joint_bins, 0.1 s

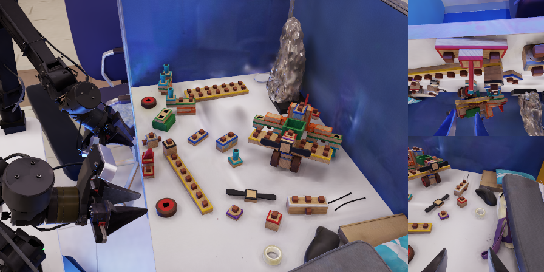R joints -48 27 32 -29 -41 -22, 231 -374 240, 94 -5 -33, -1 -99 11, 38. L joints -58 102 64 -14 -33 149, 292 -33 103, 68 -21 -70, 30 96 -1, 19. Camera 161 -819 740, 31 71 -63, 92 -40 0

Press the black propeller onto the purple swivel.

128 128 128 128 128 128 109 128 128 128 128 128 128 59
